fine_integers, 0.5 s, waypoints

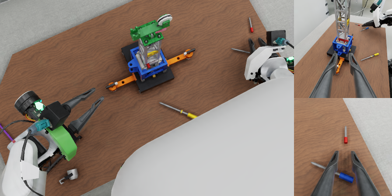R 278 -301 40, 80 -28 -54, -34 -94 -1, 19. L 291 81 199, 31 -92 -26, -95 -32 -1, 19. Camera 151 45 817, 15 -8 -99, -45 -89 0
27828,-30148,3996,25816,-4517,14208,1941,29077,8131,19876,16585,-12082,12860,1929

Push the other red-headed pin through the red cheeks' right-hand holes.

30294,-31112,2267,25866,-4418,14212,1984,29080,8124,19867,16579,-12077,12846,2000
